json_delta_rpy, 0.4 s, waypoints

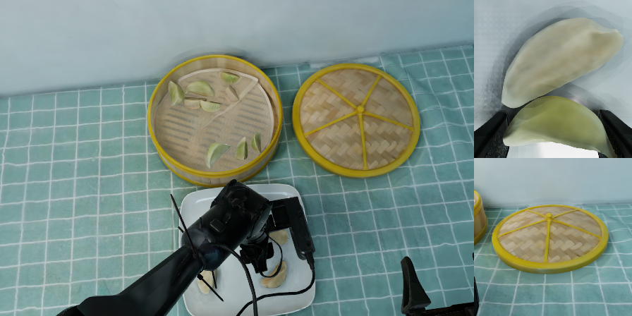R 181 -295 168, 97 -2 -22, -2 -100 -1, 99. L 286 -42 21, 2 -10 -99, -100 -10 -1, 51. Camera 149 8 773, 36 -5 -93, -14 -99 0

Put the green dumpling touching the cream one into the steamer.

{"right": {"position": {"x": 0.0, "y": -0.1, "z": 0.2}, "rotation": {"roll": -0.1, "pitch": 0.0, "yaw": 0.0}}, "left": {"position": {"x": 32.0, "y": 23.4, "z": 86.3}, "rotation": {"roll": -2.7, "pitch": -1.6, "yaw": 4.9}, "grip": 0.46}}
